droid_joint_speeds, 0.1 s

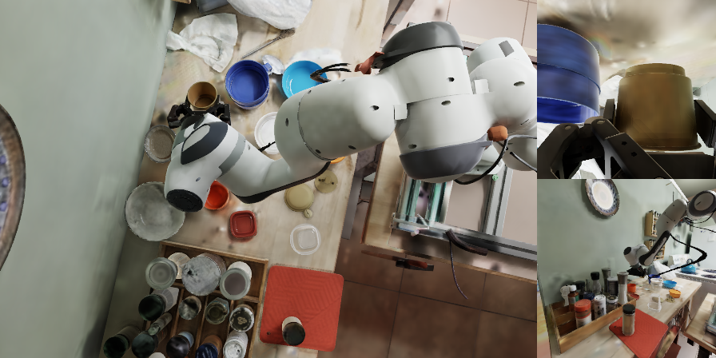R joints 32 31 -11 -107 -50 118 130, 610 63 89, 17 -73 -66, 97 24 -2, 67. Camera 392 327 1178, 2 -10 -99, -98 -22 0

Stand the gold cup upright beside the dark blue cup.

[0.09, 0.31, -0.12, 0.08, -0.43, 0.06, 0.17, 0.69]
